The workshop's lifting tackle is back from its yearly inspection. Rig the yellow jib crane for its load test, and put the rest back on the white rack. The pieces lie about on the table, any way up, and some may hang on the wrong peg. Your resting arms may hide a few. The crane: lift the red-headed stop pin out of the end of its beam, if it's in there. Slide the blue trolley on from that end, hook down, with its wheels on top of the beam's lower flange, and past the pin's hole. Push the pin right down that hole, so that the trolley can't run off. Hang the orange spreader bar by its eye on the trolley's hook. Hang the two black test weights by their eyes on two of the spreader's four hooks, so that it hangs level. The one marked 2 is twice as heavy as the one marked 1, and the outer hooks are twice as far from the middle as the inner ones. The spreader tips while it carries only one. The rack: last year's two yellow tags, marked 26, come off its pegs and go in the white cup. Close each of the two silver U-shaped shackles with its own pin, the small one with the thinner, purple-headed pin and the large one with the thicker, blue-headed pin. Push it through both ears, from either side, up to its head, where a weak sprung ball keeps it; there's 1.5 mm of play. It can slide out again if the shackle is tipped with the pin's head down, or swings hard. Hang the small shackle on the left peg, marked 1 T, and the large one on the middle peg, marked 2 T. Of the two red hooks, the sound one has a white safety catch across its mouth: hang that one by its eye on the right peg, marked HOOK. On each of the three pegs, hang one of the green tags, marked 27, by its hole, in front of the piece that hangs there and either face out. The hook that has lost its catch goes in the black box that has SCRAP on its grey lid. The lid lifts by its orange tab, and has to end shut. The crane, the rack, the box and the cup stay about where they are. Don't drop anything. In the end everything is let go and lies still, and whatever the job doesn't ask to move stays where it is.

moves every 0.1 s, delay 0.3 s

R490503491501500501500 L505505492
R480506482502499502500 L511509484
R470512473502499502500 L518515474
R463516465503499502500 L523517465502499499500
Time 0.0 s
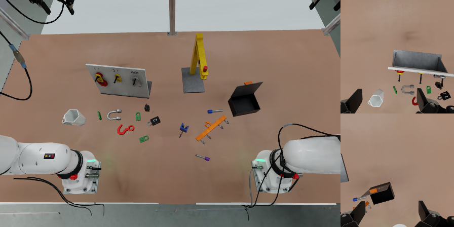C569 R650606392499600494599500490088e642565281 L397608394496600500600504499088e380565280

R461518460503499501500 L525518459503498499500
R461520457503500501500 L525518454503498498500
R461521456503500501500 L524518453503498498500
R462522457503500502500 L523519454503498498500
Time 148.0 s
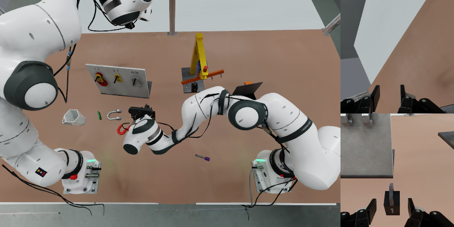C569 R465723342509561579599500489057e571636301 L436647438450570550548571449038e404581305

R500510505
R500508504
R500507503
R499507502
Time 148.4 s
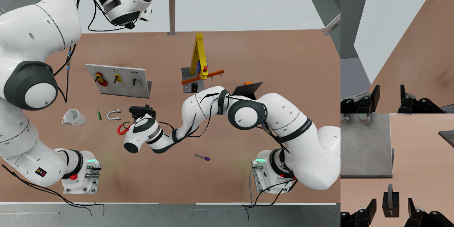C569 R466725343509561579599500489057e571637301 L436647438450570550548571449038e404581305

R499507502
R499507502
R499507502
R500507502
R500506502
R499504502
R498501501
R498500501
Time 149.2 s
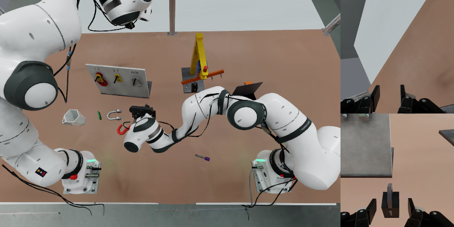C569 R466726344509561578599499489057e571638302 L436647438450570550548571449038e404581305

R498500500
R498500500
R498500500
R498500500
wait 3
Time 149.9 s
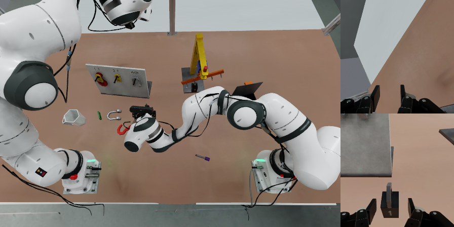C569 R466726344509562578599499489057e571638302 L436647438450570550548571449038e404581305

hold
hold
hold
hold
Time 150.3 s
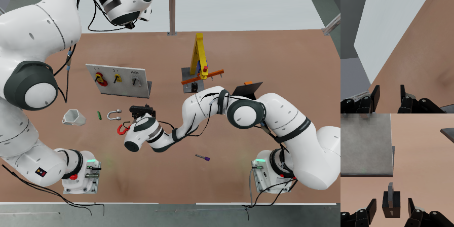C569 R465727344508562578599500490057e571639302 L436647438450570550548571449038e404581305

R501499500500500500460
R501499500500500500460
R501495500500500500460
R501491500500500500460
R501480500500500500473
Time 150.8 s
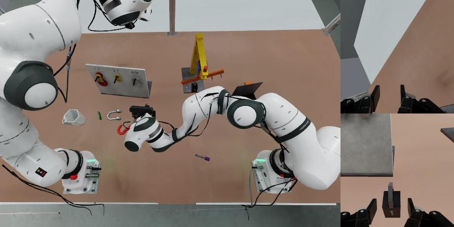C569 R465727344508562578599500490048e571639302 L436647438450570550548571449038e404581305

R502471500501500500473
R503466501501500499473
R504465501
R506473500
